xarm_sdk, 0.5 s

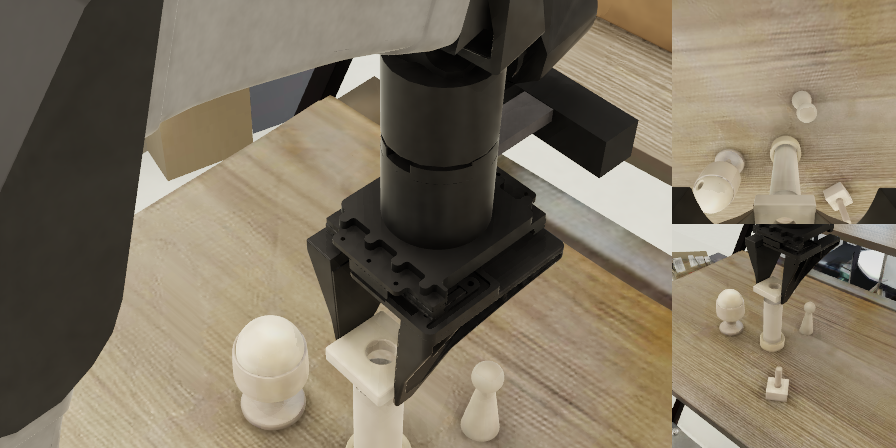R 284 41 110, 4 0 -100, -7 -100 0, 42. Camera 7 -214 590, 49 51 -71, 72 -70 0
arm.set_servo_cartesian([283.7, 41.5, 109.7, 179.9, -2.5, -3.9])
arm.set_gripper_position(482)

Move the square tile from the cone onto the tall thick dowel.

arm.set_servo_cartesian([282.6, 40.4, 97.4, 180.0, -2.3, -4.1])
arm.set_gripper_position(363)
